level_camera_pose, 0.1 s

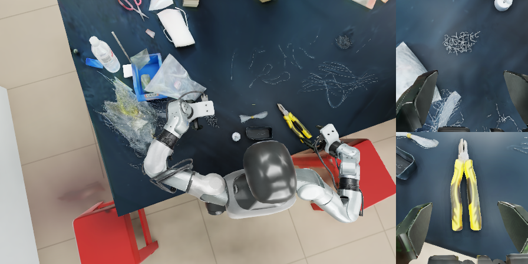R 468 963 157, -43 69 58, 82 2 58, 75. L 18 907 210, 42 90 6, 14 0 -99, 74. Camera 1041, 1 99 17, 100 -1 0
R617741289457569558582502558075 L504727302542590506514500401074

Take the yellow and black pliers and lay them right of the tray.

R617739291457567560581500559075 L504727302542590506514500401075
